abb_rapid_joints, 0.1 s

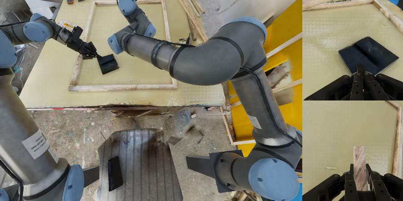R joints -51 -150 -53 -48 60 9, 863 -43 46, 53 -21 -82, 29 -87 41, 25. L joints -78 -137 -79 -83 46 124, 678 223 11, -19 -76 -63, -98 20 6, 0. Camera 116 -9 648, 37 -8 -93, -9 -99 5
T_ROB_R: MoveAbsJ [-51.3,-149.6,-53.4,-48.1,60.4,8.8], vmax, fine, tool0;
T_ROB_R: g_MoveTo 24.9;
T_ROB_L: MoveAbsJ [-77.8,-137.1,-78.6,-83.4,45.8,123.8], vmax, fine, tool0;
T_ROB_L: g_MoveTo 0.0;

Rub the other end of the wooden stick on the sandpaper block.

T_ROB_R: MoveAbsJ [-51.1,-149.0,-53.6,-48.3,60.3,-9.9], vmax, fine, tool0;
T_ROB_R: g_MoveTo 0.0;
